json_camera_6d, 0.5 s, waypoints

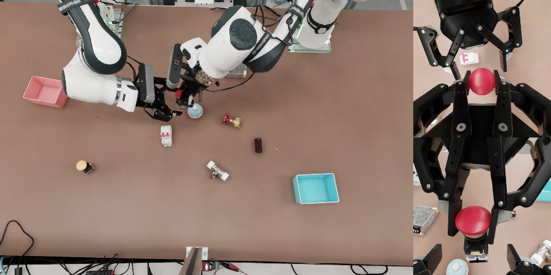R -92 -123 878, 82 7 57, 14 94 -31, 88. L -87 -137 837, -47 24 85, 9 -95 31, 39. Camera 1041, 1 -31 -95
{"right": {"position": [-0.092, -0.123, 0.878], "rotation": [0.562, -0.330, -0.758, 0.138, 0.941, -0.308], "gripper": 0.088}, "left": {"position": [-0.087, -0.137, 0.837], "rotation": [-0.879, -0.221, -0.423, 0.087, -0.945, 0.314], "gripper": 0.039}}

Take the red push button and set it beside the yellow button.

{"right": {"position": [-0.092, -0.123, 0.878], "rotation": [0.564, -0.332, -0.757, 0.139, 0.941, -0.309], "gripper": 0.046}, "left": {"position": [-0.087, -0.137, 0.837], "rotation": [-0.879, -0.221, -0.423, 0.087, -0.945, 0.314], "gripper": 0.000}}
